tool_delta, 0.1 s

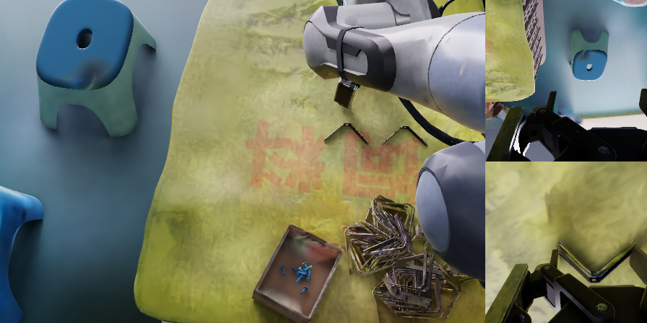R 204 950 600, 0 100 0, -47 0 -88, 78. L -337 556 304, 4 88 48, -100 1 8, 88. Camera 950, 0 90 43, 100 0 0

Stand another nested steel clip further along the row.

R495507473499500506486
